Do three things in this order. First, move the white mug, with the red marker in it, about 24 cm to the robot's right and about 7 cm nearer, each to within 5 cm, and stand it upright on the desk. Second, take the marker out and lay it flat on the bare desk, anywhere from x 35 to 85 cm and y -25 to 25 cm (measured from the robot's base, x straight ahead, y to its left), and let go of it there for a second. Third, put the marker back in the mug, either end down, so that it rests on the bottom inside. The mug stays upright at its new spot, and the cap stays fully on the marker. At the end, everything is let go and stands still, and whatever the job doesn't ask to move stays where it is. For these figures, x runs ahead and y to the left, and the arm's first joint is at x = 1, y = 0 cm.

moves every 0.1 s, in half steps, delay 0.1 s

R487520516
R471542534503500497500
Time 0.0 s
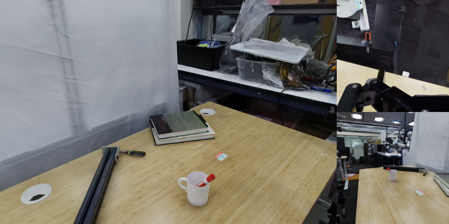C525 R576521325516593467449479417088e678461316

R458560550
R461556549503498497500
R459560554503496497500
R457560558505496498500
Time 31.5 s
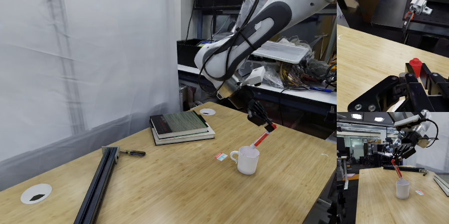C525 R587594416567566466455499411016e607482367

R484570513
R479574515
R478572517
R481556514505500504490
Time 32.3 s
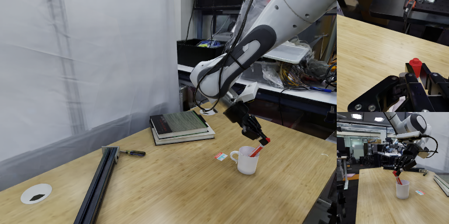C525 R585608418568565466456499410016e602491371

R487538512505502504490
R487536510505502504490
R487534510505502504490
R487534510505502504490
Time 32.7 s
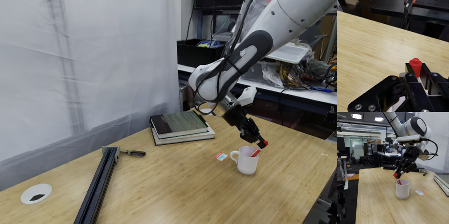C525 R584611418568565466456499410016e601493372

R489528511505502504490
R490524509505502504490
R493520508505502504490
R493516508505502504490
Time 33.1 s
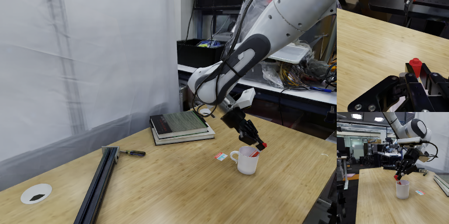C525 R583613418568565466456499410016e600494373

R493514508505502504490
R495512507
R497508503
R499506502
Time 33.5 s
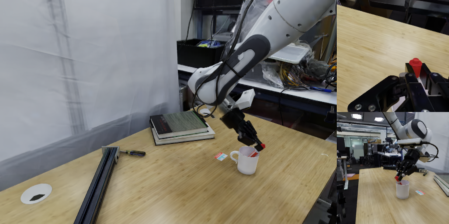C525 R582615419566567466456499410016e600495373

hold
hold
hold
hold
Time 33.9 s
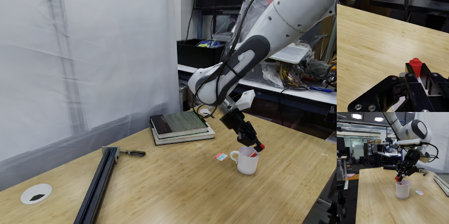C525 R582615419566567466455499411016e600495373

hold
R502498501500498500533
R502498501500498500533
R502498501500498500532
R502498501500498500524
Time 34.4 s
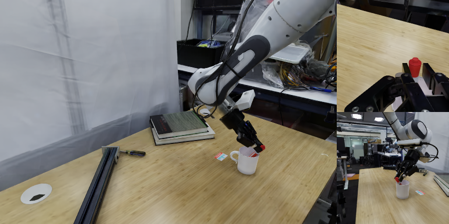C525 R582615419566567466455499411034e600495373

R502498501500498500515
R502498501500498500506
hold
hold
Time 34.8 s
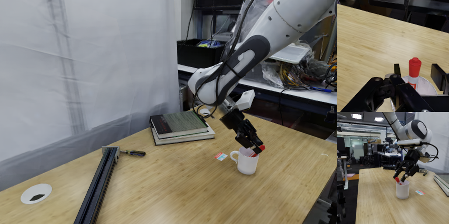C525 R582615419566567467456500410049e600495373

hold
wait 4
R487456506507500514519
R471416512515500528519
R462374515518500540537
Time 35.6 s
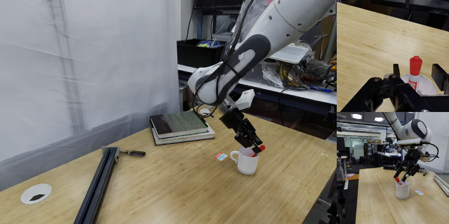C525 R580613421564571469456501410061e603491372

R461348512522500548527
R478382500514502536519
R498430488506502522510
R509480482500502511500
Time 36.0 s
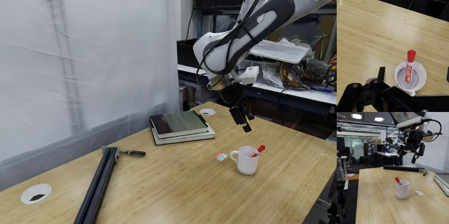C525 R574593425550584478456502410088e611479366

R510512485496502505500
R507520488497502503500
R503514493
R500508496
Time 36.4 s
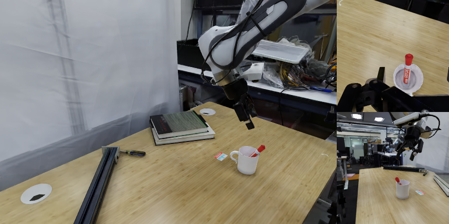C525 R576594423549584478457502410088e614475364

hold
hold
R497498501
R497498501
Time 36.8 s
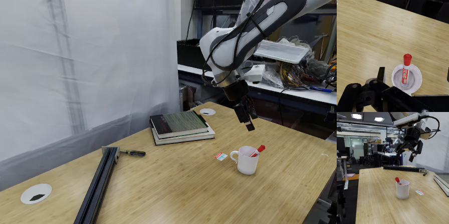C525 R575595423548585477456500410088e614475364

R497496501
R499496502
R499496502
R499496502
R499496502
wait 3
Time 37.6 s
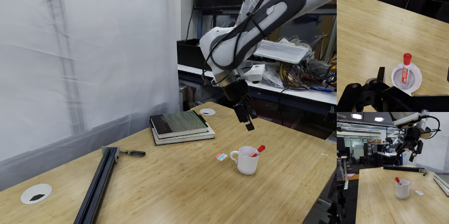C525 R575594423547585477456500410088e614475364

hold
hold
hold
hold
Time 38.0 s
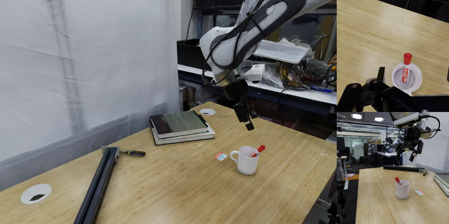C525 R575594423547585477456500410088e614475364

hold
hold
hold
hold
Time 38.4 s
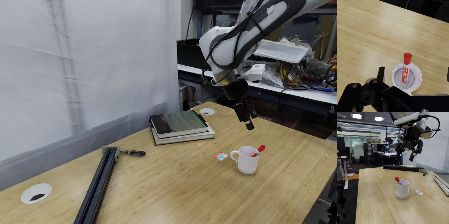C525 R575594423547585477456500410088e614475364

hold
hold
hold
hold
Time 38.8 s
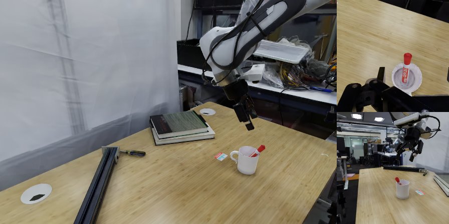C525 R575594423547585477456500410088e614475364

done
